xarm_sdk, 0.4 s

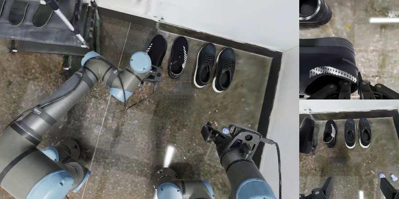R 368 -370 435, 48 0 -88, -2 -100 -1, 87. L 525 -20 168, 2 1 -100, -100 -1 -2, 13. Camera 336 -112 1079, 9 3 -100, 27 -96 0
right.set_servo_cartesian([367.5, -369.9, 434.8, -179.0, -28.7, -1.7])
right.set_gripper_position(847)
left.set_servo_cartesian([524.6, -19.5, 168.5, -178.7, 0.4, -89.4])
left.set_gripper_position(127)

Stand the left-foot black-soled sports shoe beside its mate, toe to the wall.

right.set_servo_cartesian([367.6, -369.9, 434.6, -179.0, -28.7, -1.8])
right.set_gripper_position(850)
left.set_servo_cartesian([545.3, -31.8, 178.9, -179.1, 8.4, -88.9])
left.set_gripper_position(2)
